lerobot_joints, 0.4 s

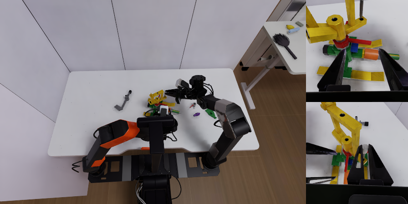R joints 18 98 -54 -18 48 -23, 338 -85 162, 31 89 -33, 95 -33 1, 10. L joints -75 119 -68 -17 59 -30, 267 -66 98, 91 -17 -37, -18 -98 0, 59. Camera -144 24 921, 49 -3 -87, -5 -100 1
{"right_j1.pos": 18.0, "right_j2.pos": 97.6, "right_j3.pos": -53.6, "right_j4.pos": -17.8, "right_j5.pos": 48.4, "right_j6.pos": -23.5, "right_grip.pos": 11, "left_j1.pos": -75.2, "left_j2.pos": 119.0, "left_j3.pos": -67.6, "left_j4.pos": -17.2, "left_j5.pos": 59.0, "left_j6.pos": -30.4, "left_grip.pos": 63}

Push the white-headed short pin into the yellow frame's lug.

{"right_j1.pos": 17.9, "right_j2.pos": 98.1, "right_j3.pos": -51.1, "right_j4.pos": -20.6, "right_j5.pos": 48.1, "right_j6.pos": -23.5, "right_grip.pos": 0, "left_j1.pos": -75.2, "left_j2.pos": 119.0, "left_j3.pos": -67.6, "left_j4.pos": -17.2, "left_j5.pos": 59.0, "left_j6.pos": -30.4, "left_grip.pos": 65}
